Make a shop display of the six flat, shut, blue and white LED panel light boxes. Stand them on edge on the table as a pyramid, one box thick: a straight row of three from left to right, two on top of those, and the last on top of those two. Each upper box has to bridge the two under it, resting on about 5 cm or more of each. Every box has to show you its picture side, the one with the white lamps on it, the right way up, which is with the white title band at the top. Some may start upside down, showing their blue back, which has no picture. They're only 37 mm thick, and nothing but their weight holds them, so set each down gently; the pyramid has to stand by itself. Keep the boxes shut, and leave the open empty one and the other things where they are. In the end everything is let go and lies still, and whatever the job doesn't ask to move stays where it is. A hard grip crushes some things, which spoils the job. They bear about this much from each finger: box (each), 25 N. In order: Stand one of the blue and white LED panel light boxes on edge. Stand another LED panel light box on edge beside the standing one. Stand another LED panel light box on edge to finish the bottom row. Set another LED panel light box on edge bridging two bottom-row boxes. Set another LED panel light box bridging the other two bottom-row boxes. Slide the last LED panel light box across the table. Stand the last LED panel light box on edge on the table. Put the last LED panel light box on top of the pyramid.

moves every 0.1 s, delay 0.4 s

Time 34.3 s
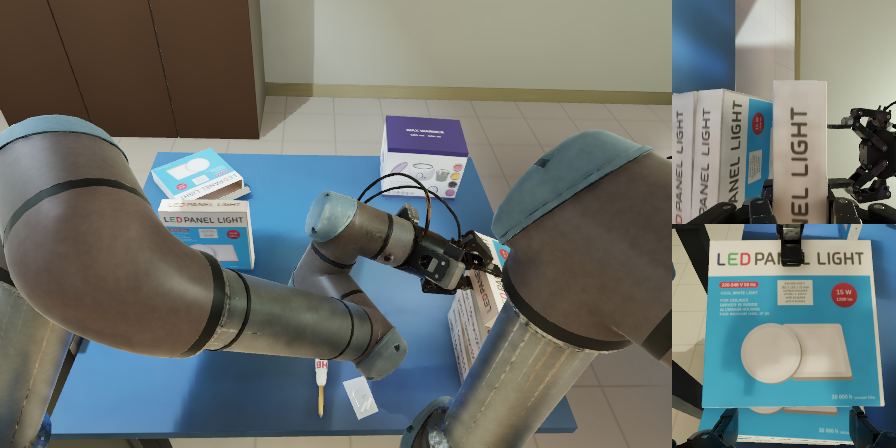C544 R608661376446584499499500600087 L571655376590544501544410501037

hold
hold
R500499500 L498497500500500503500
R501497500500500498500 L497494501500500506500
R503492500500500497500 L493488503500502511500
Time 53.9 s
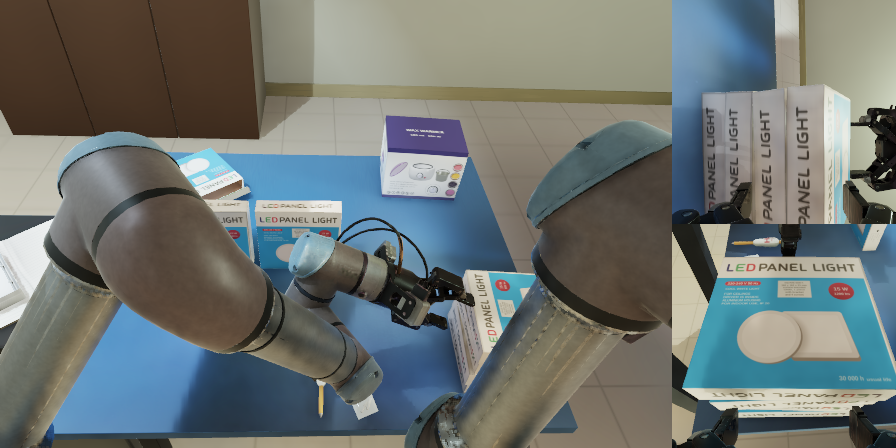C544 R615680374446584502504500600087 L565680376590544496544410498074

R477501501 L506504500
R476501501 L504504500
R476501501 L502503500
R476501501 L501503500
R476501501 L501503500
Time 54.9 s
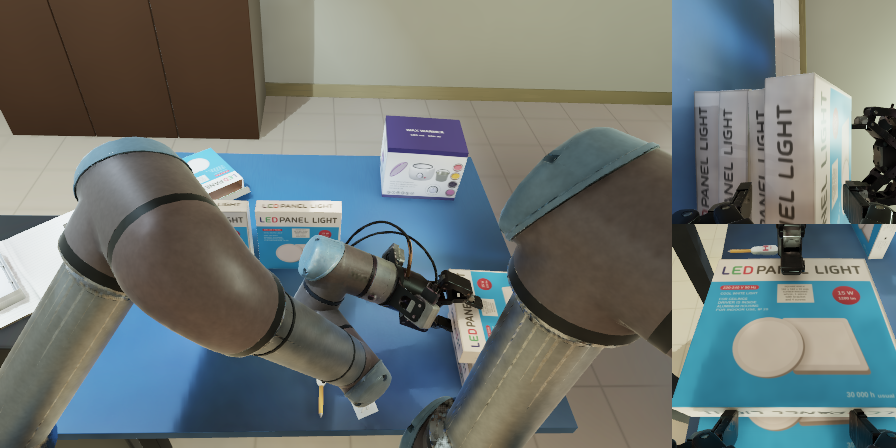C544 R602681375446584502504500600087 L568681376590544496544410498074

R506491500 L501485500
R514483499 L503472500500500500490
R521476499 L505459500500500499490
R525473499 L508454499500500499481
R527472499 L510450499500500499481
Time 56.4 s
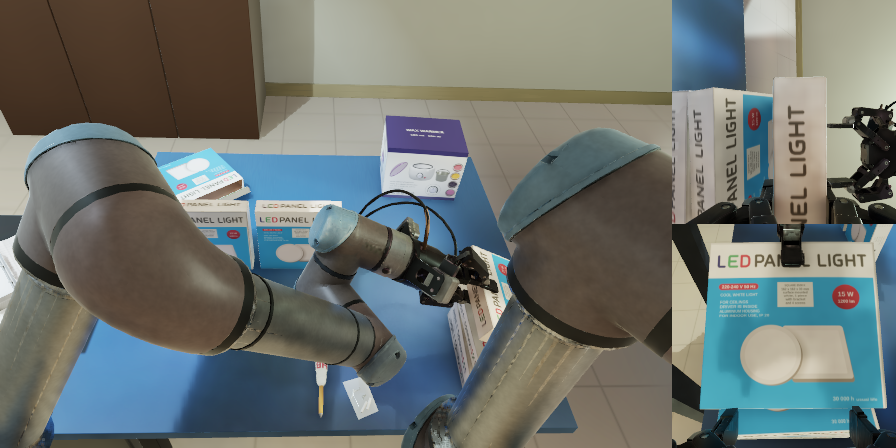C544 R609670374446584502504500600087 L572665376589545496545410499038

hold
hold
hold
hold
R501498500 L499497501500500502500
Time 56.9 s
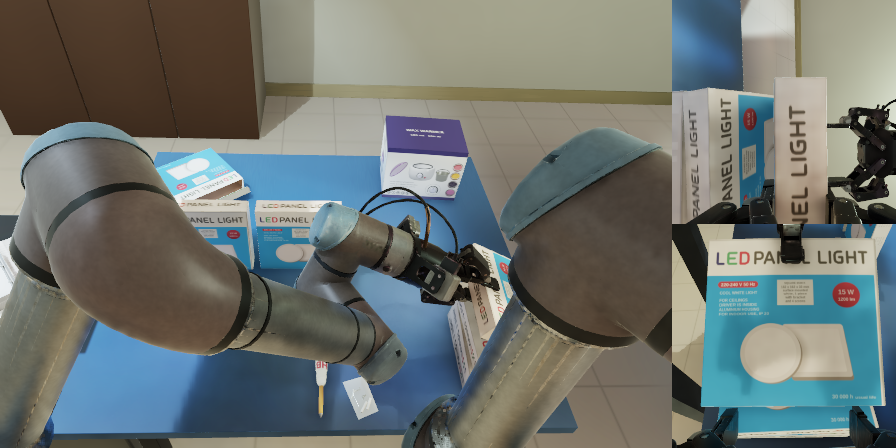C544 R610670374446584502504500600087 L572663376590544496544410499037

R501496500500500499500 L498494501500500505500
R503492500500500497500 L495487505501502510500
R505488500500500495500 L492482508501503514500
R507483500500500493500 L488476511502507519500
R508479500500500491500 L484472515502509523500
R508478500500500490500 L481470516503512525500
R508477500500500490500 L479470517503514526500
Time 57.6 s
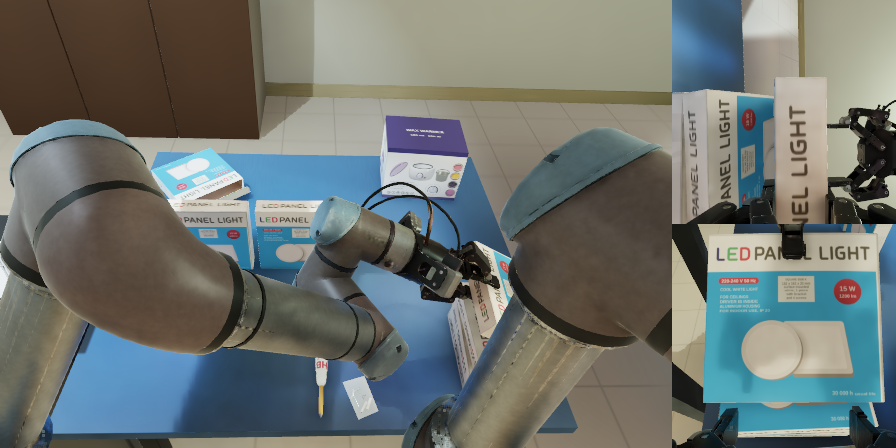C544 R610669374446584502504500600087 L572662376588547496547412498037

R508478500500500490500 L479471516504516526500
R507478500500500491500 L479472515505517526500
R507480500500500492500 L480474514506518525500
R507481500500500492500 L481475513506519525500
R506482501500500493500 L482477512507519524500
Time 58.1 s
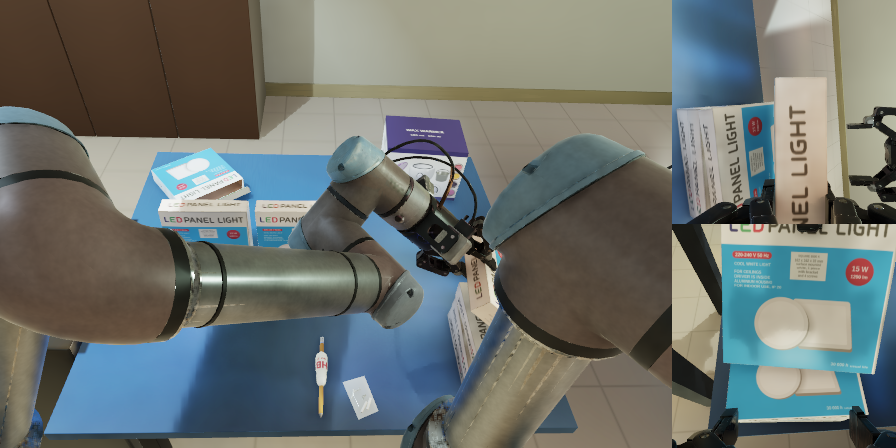C544 R613664374454589501504500600087 L568654380574566490566425490037

R506484501500500493500 L483479512508520524500
R505485501500500494500 L484484511509520523500
R505486501500500494500 L486485510510520523500
R504487500500500495500 L487487509511521522500
R503488500500500495500 L488489508511521522500
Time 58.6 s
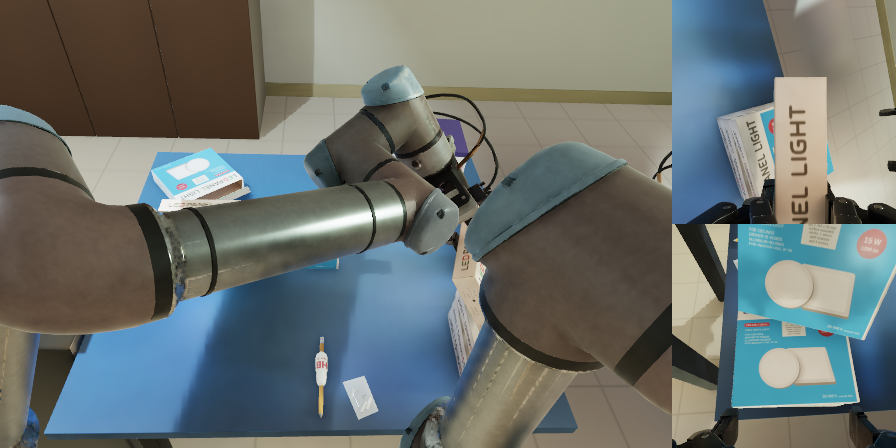C544 R615658374461592501504500600087 L563645385552584483579446473037

R503490500500500496500 L489491507512521521500
R503491501500500496500 L491492507513521521500
R502492501500500497500 L492494506513520519500
R502493501 L493495505514520518500
R501495501 L495497504512517515500
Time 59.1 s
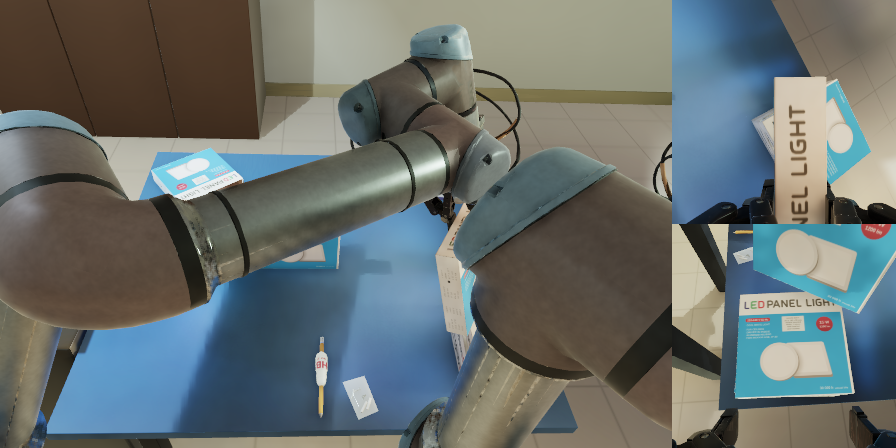C544 R616654374466594501504500600087 L559640388527595485581469451037

R500496500 L496498503511515513500
R500497500 L497500502507510509500
R499498500 L498501501505507506500
R499498500 L499502501502504504500
L499502501501502502500
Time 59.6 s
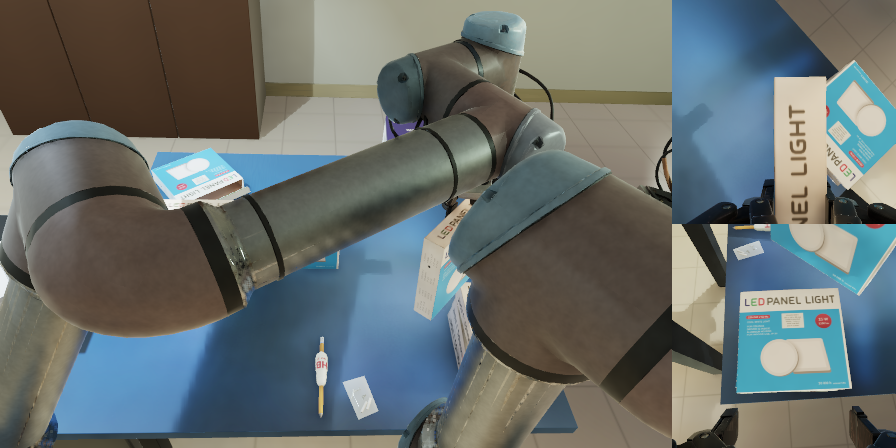C544 R617653374469595501504500600087 L557638390507600495573492432037

L500503500
L500503500
L500503500
L500502500
hold
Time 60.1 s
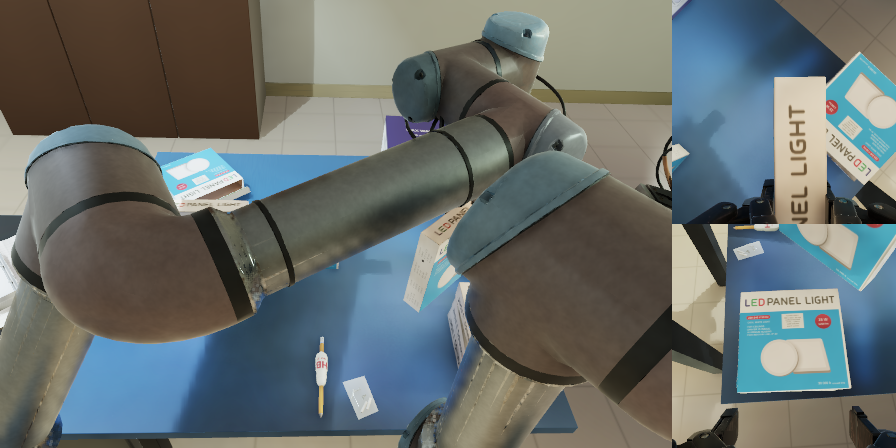C544 R617652374469595501504500600087 L556637390501600500568499427037

hold
hold
hold
hold
L499501502500501500500
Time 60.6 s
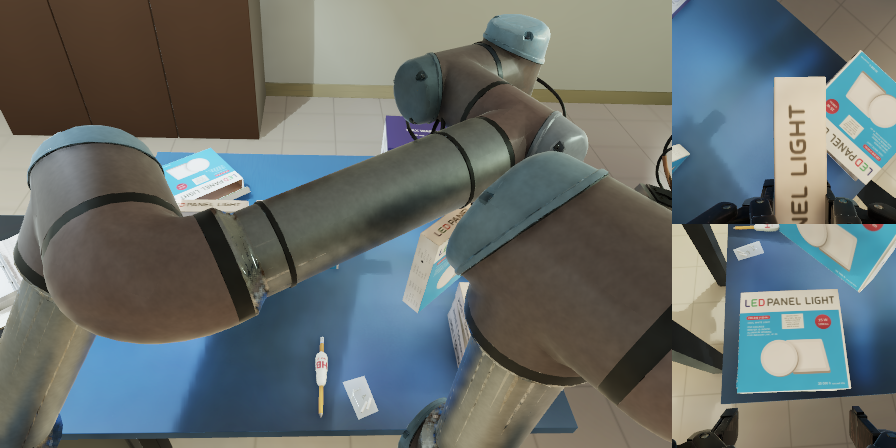C544 R617652374469595501504500600087 L556638390500600500568500427037

L497506509500504500500
L494513519500509500500
L490522531500514500500
L486530543500519500500
L481538553500524500500
L476545561500528500500
L471550566500531500500
L467553569500532500500
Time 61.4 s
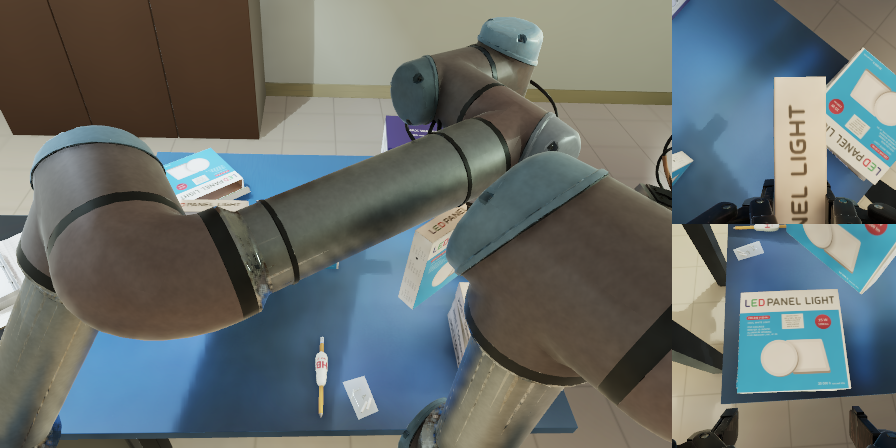C544 R617652374469595501504500600087 L555640394500600500563500422037

L464554568500533500500
L462553565500532500500
L462550560500530500500
L464545553500527500500
L469538544500522500500
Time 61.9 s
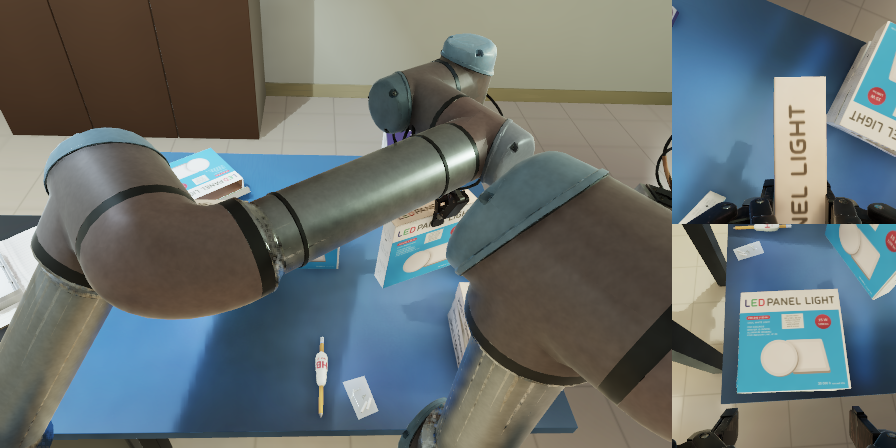C544 R617652374469595501504500600087 L548654412500600500538500408037

L476529532500516500500
L484519521500510500500
L490512512500506500500
L495507506500503500500
L497504503
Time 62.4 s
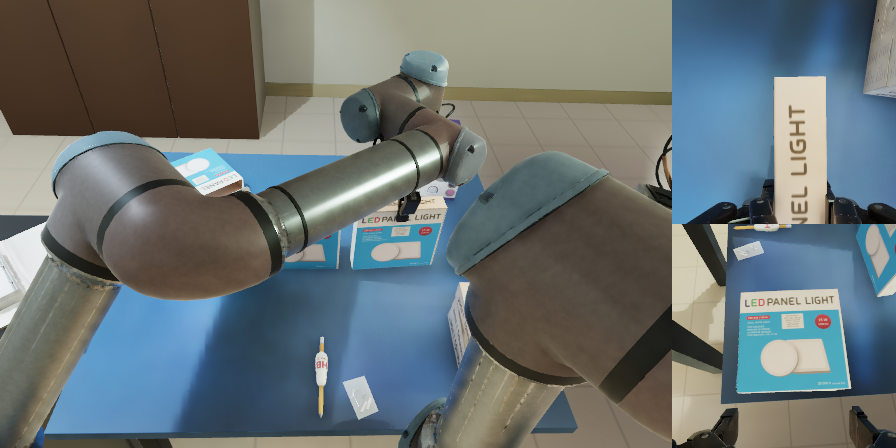C544 R617652374469595501504500600087 L537668429500600500509500400037

L498502501
L499502501
hold
hold
hold
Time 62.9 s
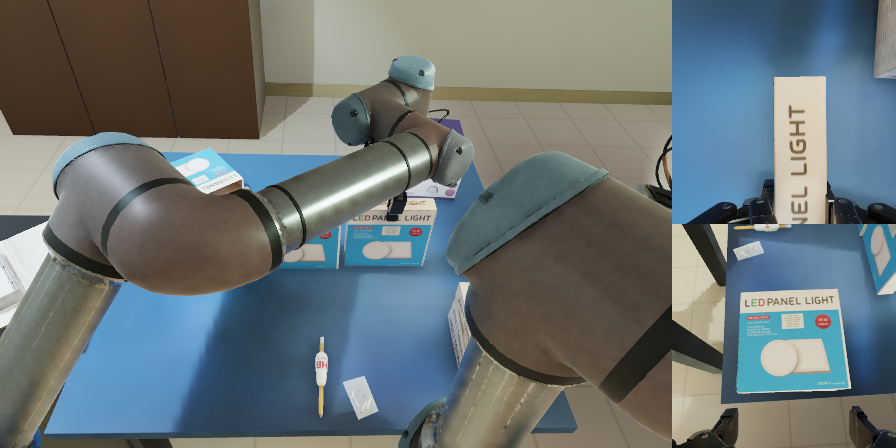C544 R617652374469595501504500600087 L535671433500600500502500400037

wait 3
L500500499
L500501499498500500500
L500502499
L500503500
L500503500
L500503500
L500503500
L500503500
L500504500
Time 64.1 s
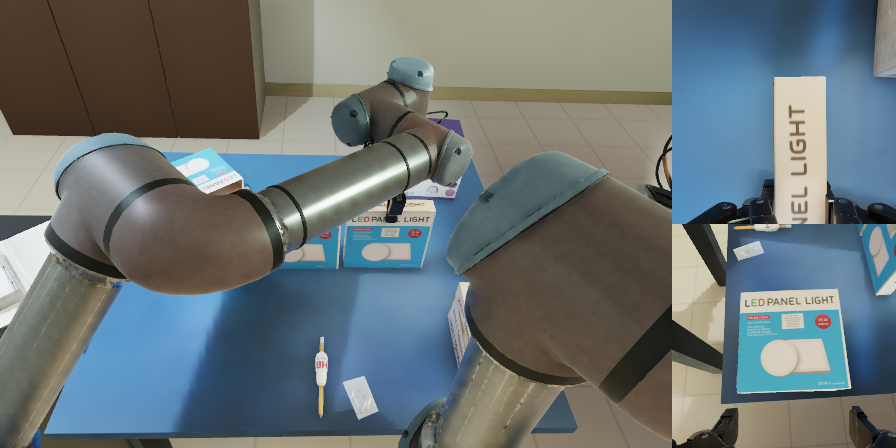C544 R617652374469595501504500600087 L534672433500600498502498400037

L500504500
L500504500
L500504500
L500504500
L500504500
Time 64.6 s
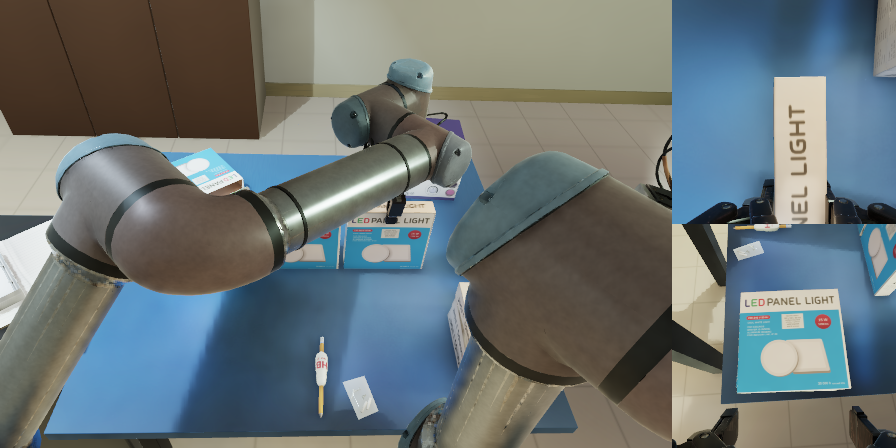C544 R617652374469595501504500600087 L534673433500600498502498400037

L500504500
L500504500
L500505500
L500500500
hold
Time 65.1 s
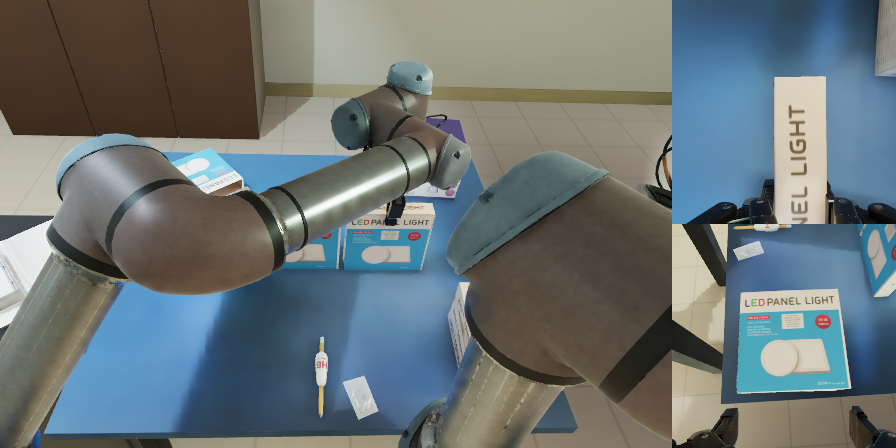C544 R617652374469595501504500600087 L534674433500600498502498400037

hold
L500498500
L500498500
L500498500500500500525
L500498500500500500525
L500498500500500500525
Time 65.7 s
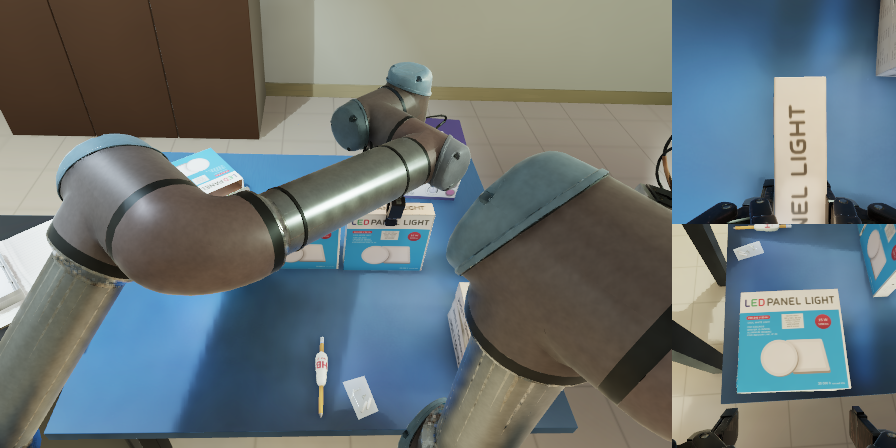C544 R617652374469595501504500600087 L534675433500600498502498400037

L500498500500500500525
L500493500500500500540
L500488500500500500529
L500478500500500500526
L500469499500500500526
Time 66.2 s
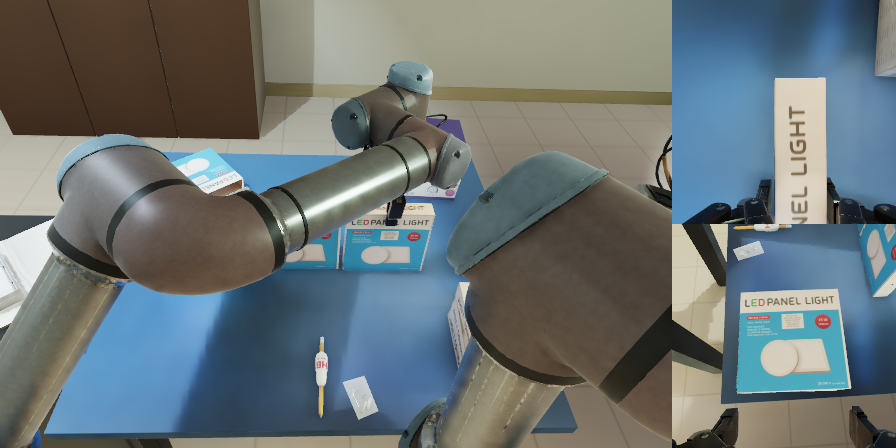C544 R617652374469595501504500600087 L534674433500600498502498400058

L500461496501500499518
L500454492
L500452482
L501452474
L501453464
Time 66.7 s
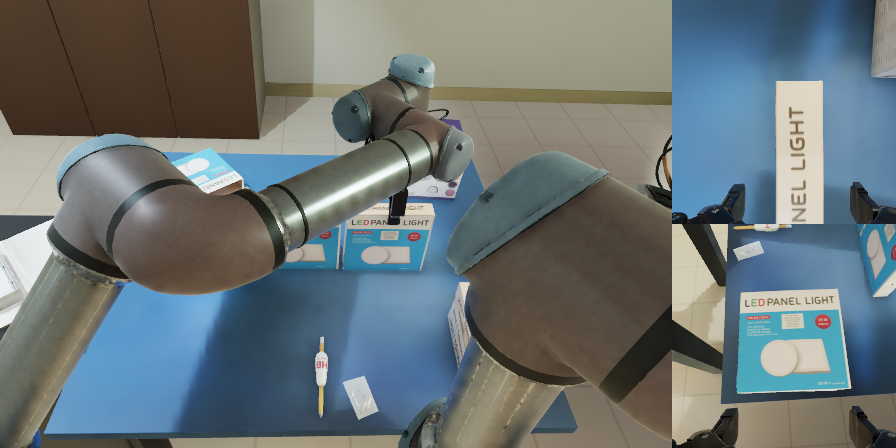C544 R617652374469595501504500600087 L534669433500600498502498400087

L501455456
L501462456
L500467458
L500477470
L500485480
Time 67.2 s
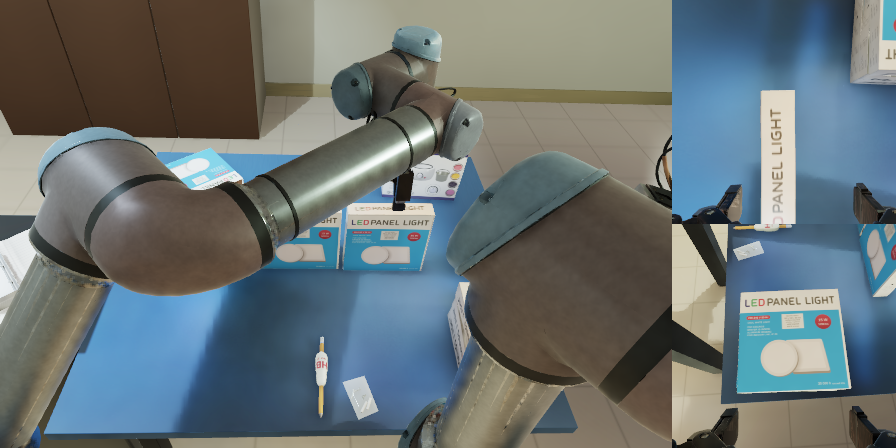C544 R617652374469595501504500600087 L535656427500600499502499400087

L500492489
L500496494
L500498497
L500499498
hold
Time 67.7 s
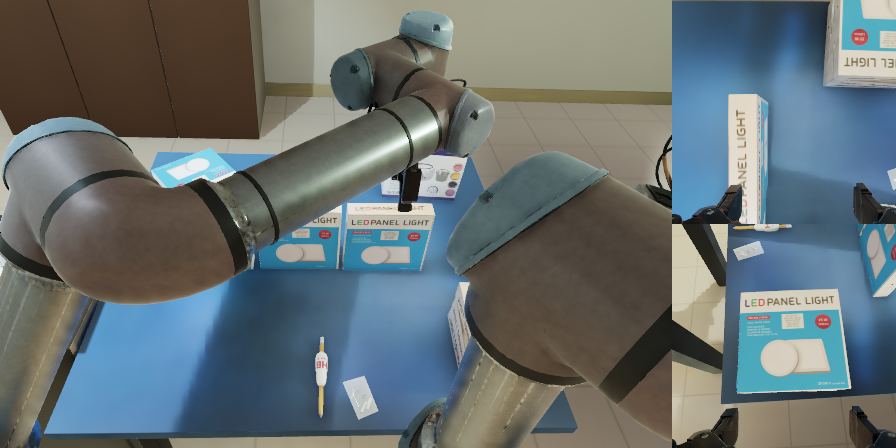C544 R617652374469595501504500600087 L535647417500600499502499400087

hold
hold
hold
hold
L501501501
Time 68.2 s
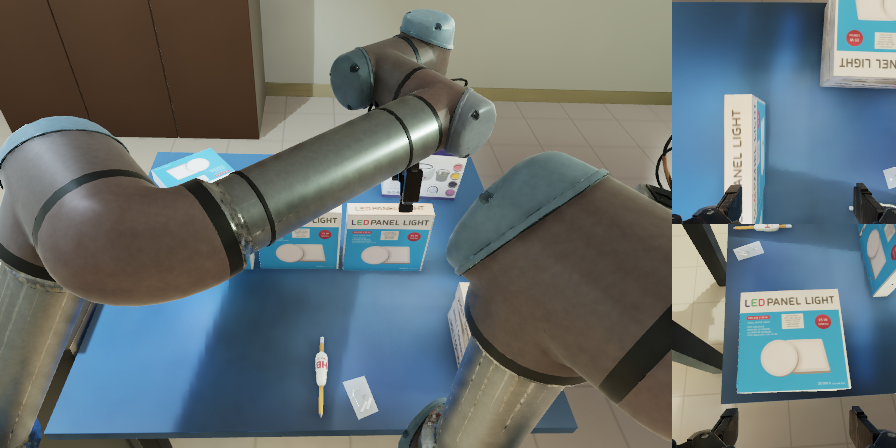C544 R617652374469595501504500600087 L535646416500600499502499400087

L504504502500497499500
L509508502500494497500
L515513502501490495500
L522519502501486492500
L528524501501483490500
L534527500500479487500
L538530499500476485500
L540531498499473482500
L542533496497471480500
L543532493496469478500
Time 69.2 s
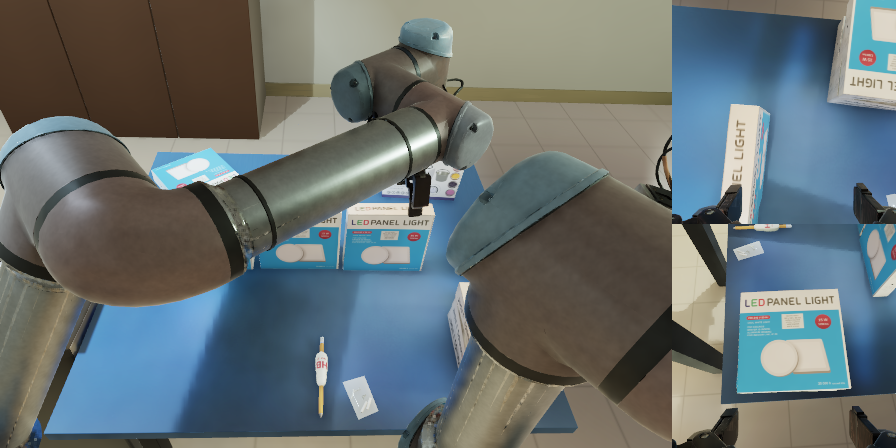C544 R617652374469595501504500600087 L540650416507600500513499401087

L543531489494468477500
L541529486492467475500
L538527482490467474500
L535524478488467473500
L531521473486468473500
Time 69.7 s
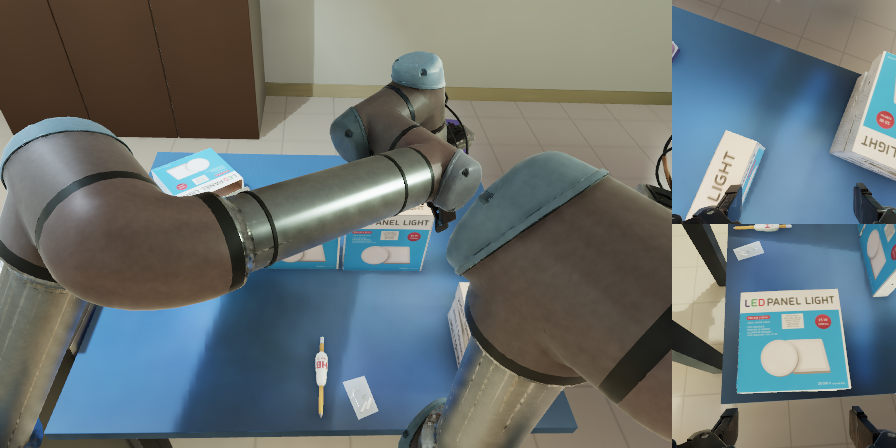C544 R617652374469595501504500600087 L552660416525597503540493409087

L526517469483470472500
L520514465481471472500
L515510461480473472500
L509507458479476473500
L504503456478478474500
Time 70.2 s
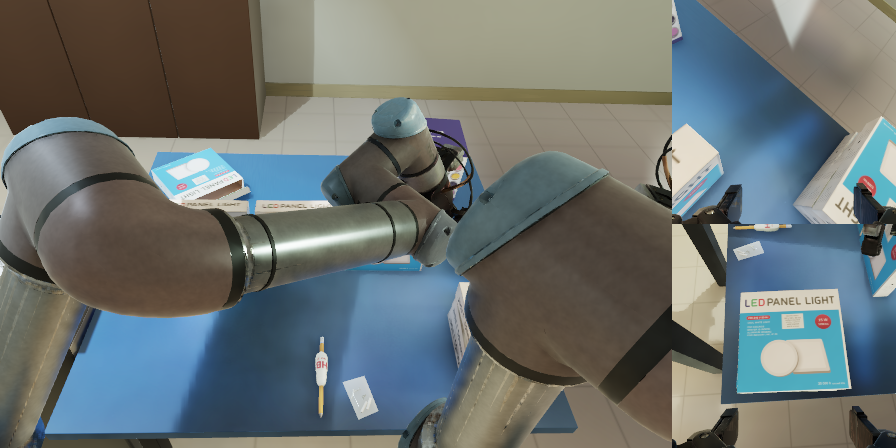C544 R617652374469595501504500600087 L564669410551586507565467432087

L499500454477481475500
L494497453477483476500
L490495453477485477500
L487494454478488479500
L485493456480490481500
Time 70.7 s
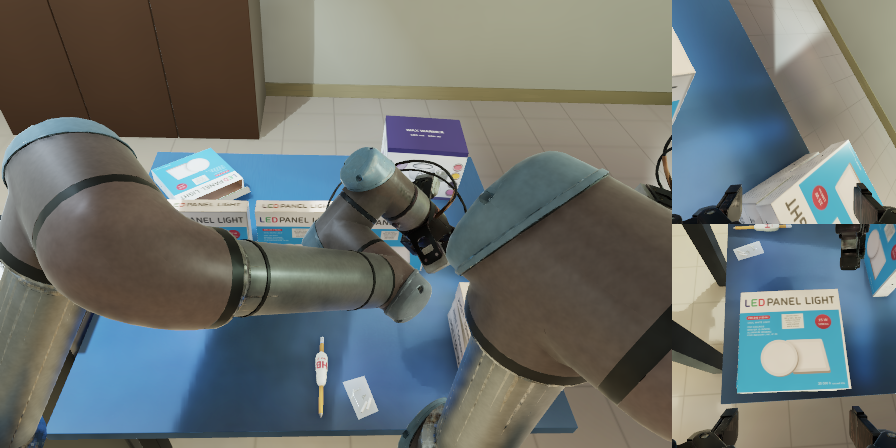C544 R617652374469595501504500600087 L568672400569572507567439458087

L485492459481492484500
L485492463483494486500
L486492468486495488500
L488493474489496491500
L491495480492498493500
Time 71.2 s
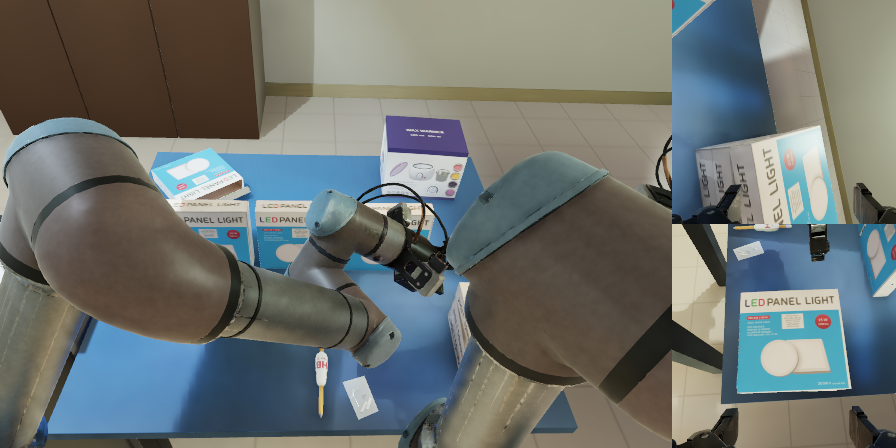C544 R617652374469595501504500600087 L565671386583555504555418484087

L494497487495499496500
L496498492497499498500
L498499496
L499499497
hold
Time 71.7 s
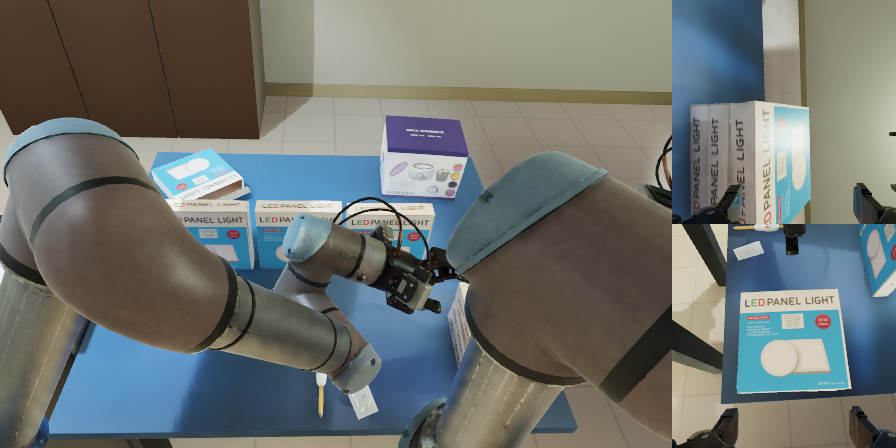C544 R617652374469595501504500600087 L561669377589545502545411498087

hold
R503516503500499504500
R507551507500497515500
R508584510500495525500
R507593509501495528500
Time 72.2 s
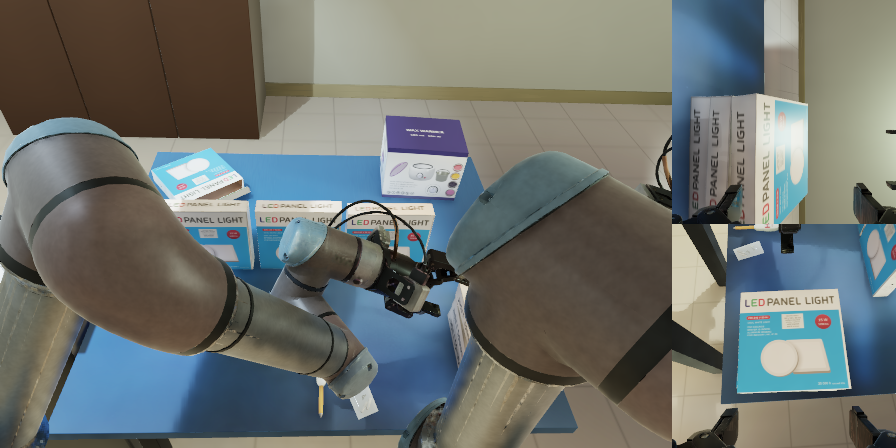C544 R617652374469595501504500600087 L561668376590544501544410500087

R504575506501496523500
R502550503501498515500
R500528501500499509500
R500514500500500504500
R500507500
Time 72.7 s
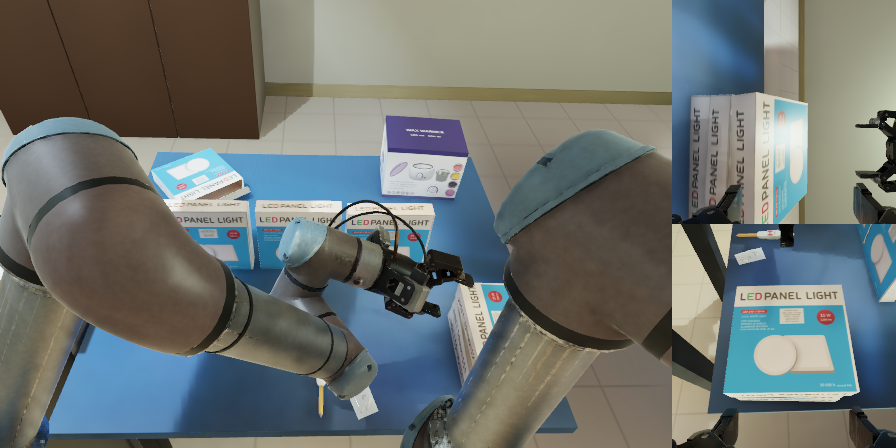C544 R619670376452588499500501600087 L561668376590544501544410501087

R500503500
hold
hold
hold
hold
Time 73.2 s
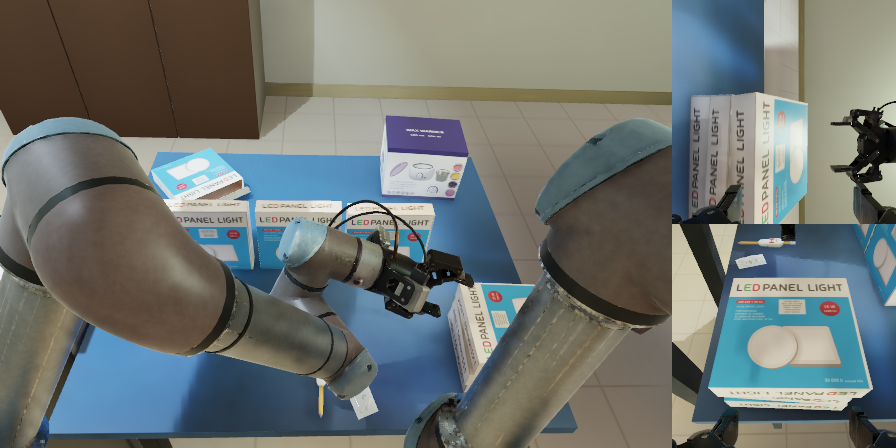C544 R619677376446584499499500600087 L561668376590544501544410501087

hold
R499504500 L500506500500500500487
R499508500 L501511500500500500487
R498513500 L501517500500500500487
R498516500 L501520500
R497518500 L502522500500501500492
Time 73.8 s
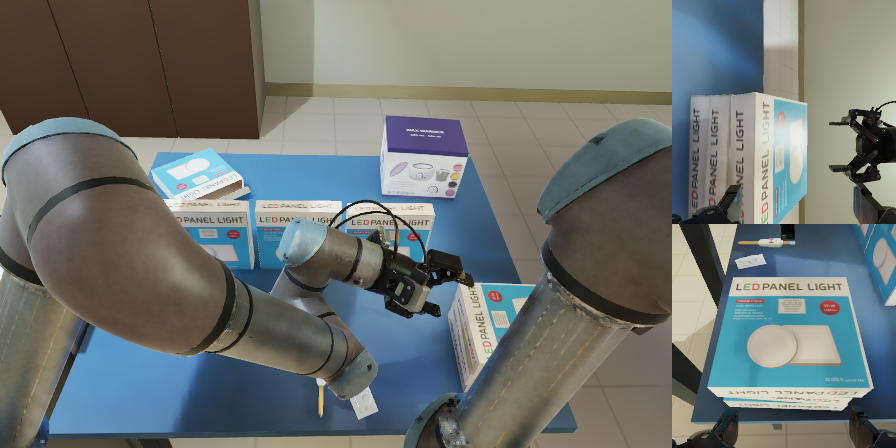C544 R619677376446584499499500600087 L561668376590544501544410500087

R496519500 L502523500
R496519500 L502523500
R495519500 L502523500
R494518500 L503523500
R493518500 L503523500
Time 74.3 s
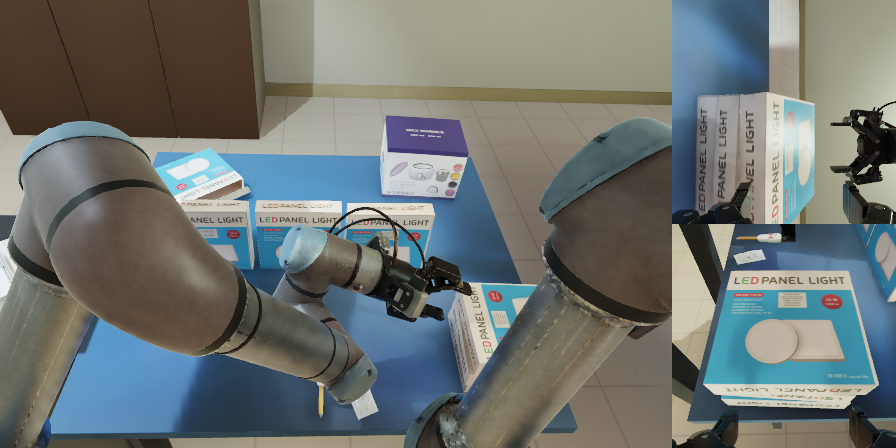C544 R619681376446584500499500600087 L561672376590544501544410500074

R492517500 L504523500
R491517500 L504523500
R488514500 L505523500
R486512500 L506523500
R482508500 L507522500
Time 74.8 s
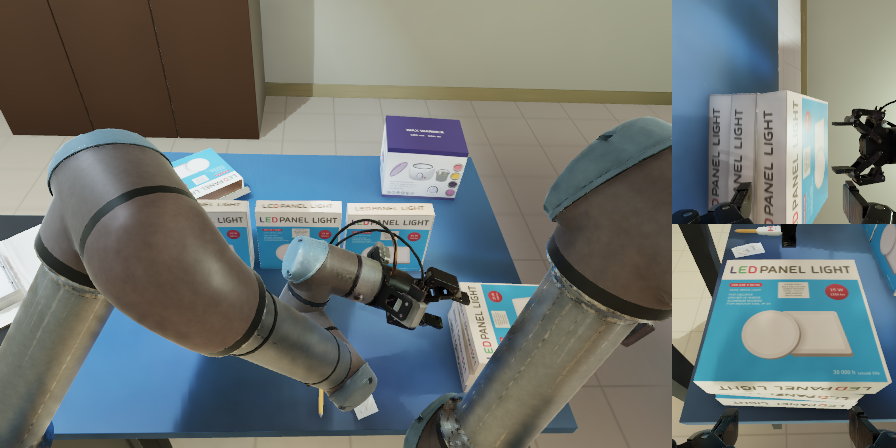C544 R618686376446584500499500600087 L562679376590544501544410500074

R480505500 L508522500
R478502500 L511519500
R476501500 L514517500
R476500500 L512512499
R475500500 L509508499
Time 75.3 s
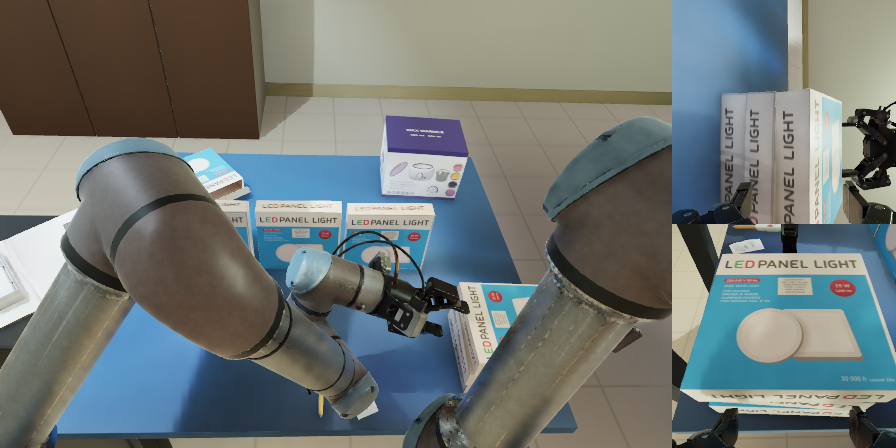C544 R614690376446584499499500600087 L563686376590544501544410500074

R475499500 L505505499
R475499500 L503503500
R475499500 L501502500
R475499500
R479500500
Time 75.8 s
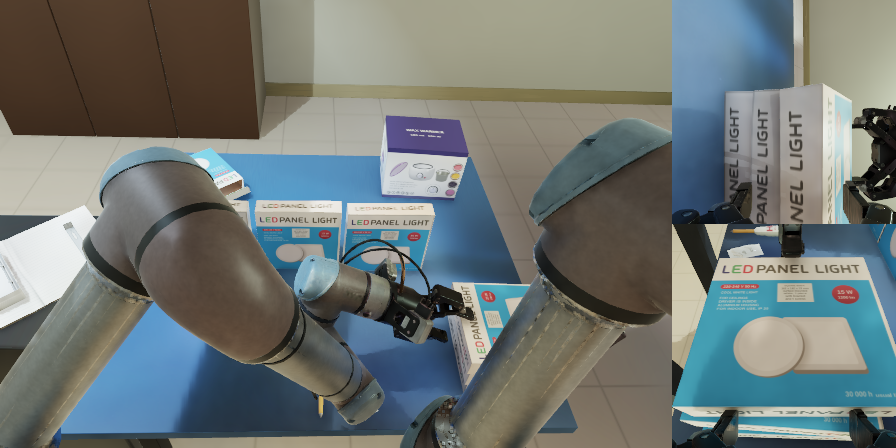C544 R607691376446584499499500600087 L566690376590544501544410500074

R483500500
R489500500
R493499500
R500495500 L500492500
R506490501 L500485500
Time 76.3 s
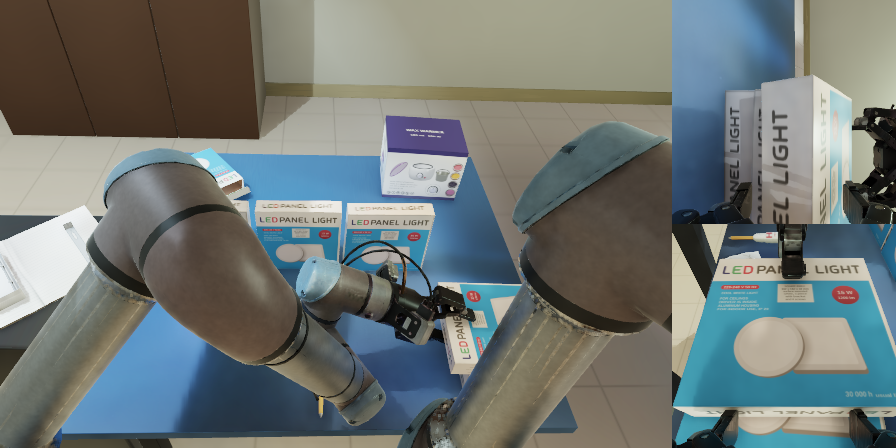C544 R600691376446584499499500600087 L567691376590544501544410500074

R514482501 L503472500500500500490
R521475501 L505461500500500500490
R525472500 L508455500500500500481
R527470500 L510452500500500500481
R524473500 L511456500500500499467
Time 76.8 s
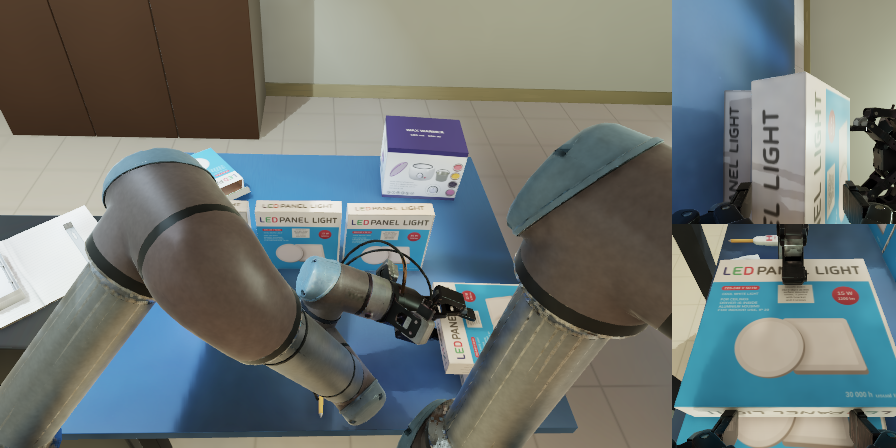C544 R599690376446584499499500600087 L567689376590544501544410500074

R521477500 L511462500500500499473
R515484500 L509473500500500499477
R509489500 L506482500500500500482
R505494500 L504489500500500500488
R503496500 L502493500
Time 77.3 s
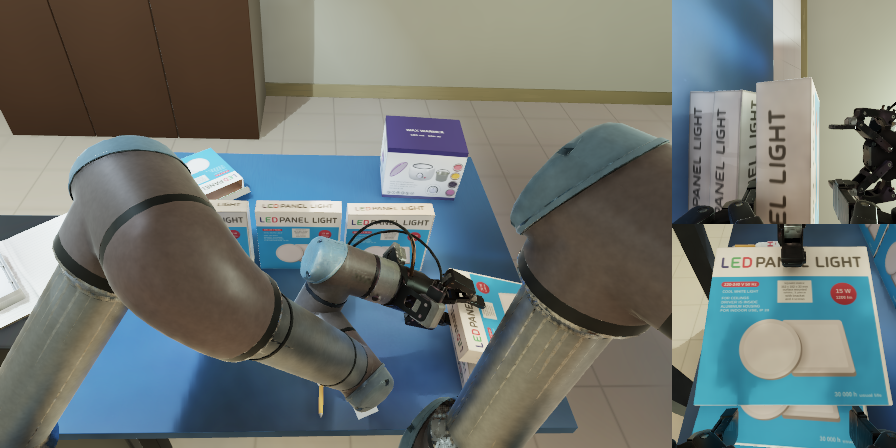C544 R605683376446584499499500600087 L569678376590544500544410500057

R502498500 L501495500
R501498500 L500496500
L500496500
L500497500
hold
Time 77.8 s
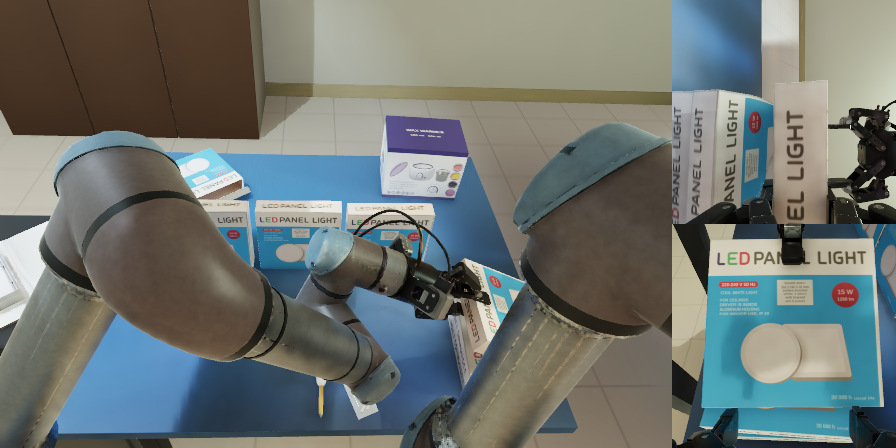C544 R608680376446584499499500600087 L571673376590544500544410501038

hold
hold
hold
R501497500 L499495500500500503500
R503494500500500499500 L497490501500501505500
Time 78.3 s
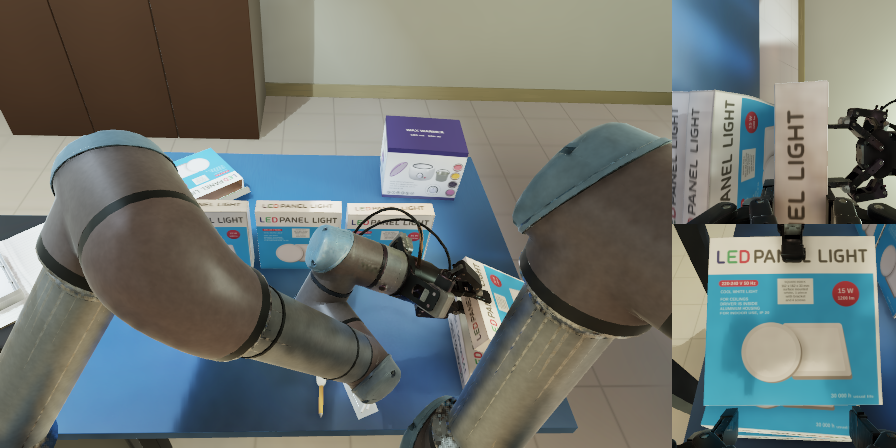C544 R608679376446584499499500600087 L571672376590544500544410500037

R505488500500500498500 L491480503500503510500
R507482500500500496500 L485472504501505514500
R510476500500500494500 L477463507501508519500
R511471500500501493500 L470457508501511522500
R512469500500500493500 L466455509502515524500
R512468501500500493500 L463454509503517524500
R511468501500500493500 L462455509503519524500
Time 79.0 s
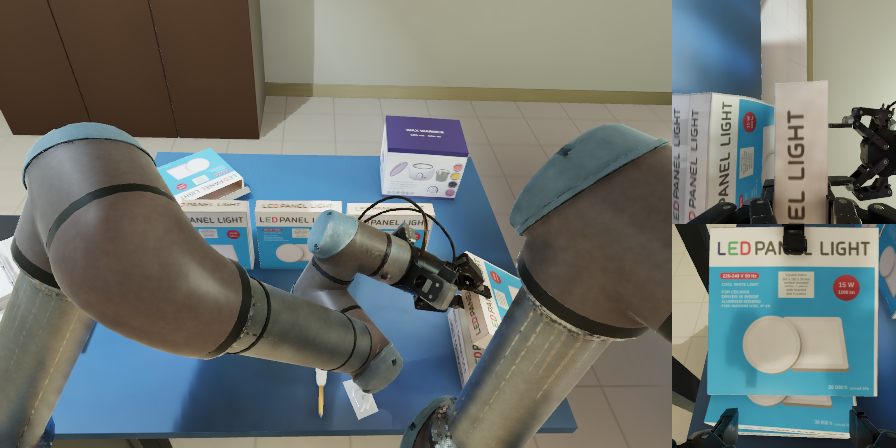C544 R610677376447585499499500600087 L570668376586551499550414499037

R511469501500500493500 L462456508504520523500
R510471500500500493500 L464458508505521523500
R510472500500500493500 L465460507506522522500
R509473500500500494500 L466462508507523522500
R509474500500500494500 L467463507508523521500
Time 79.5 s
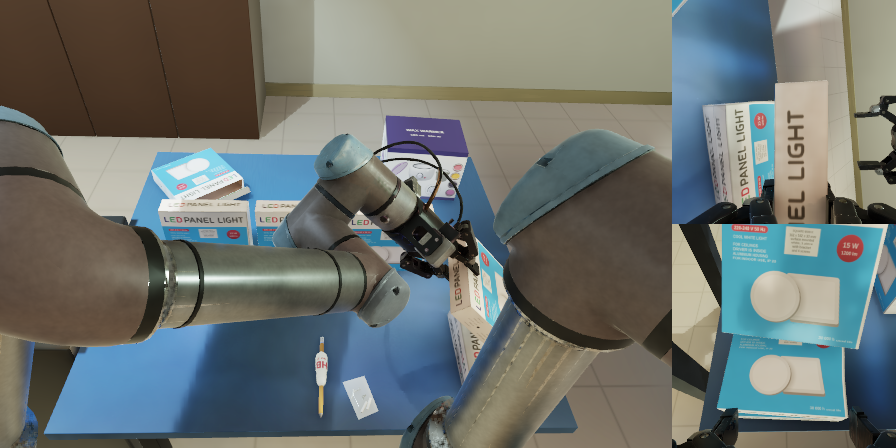C544 R614667376454589500499500600087 L559654380568572488571430486037

R509476501500500495500 L469465507508523521500
R508477501500500495500 L470467507509523520500
R508478501500500495500 L472469507510524519500
R507479500500500495500 L473473507511524519500
R507480500500500495500 L475475507512524518500
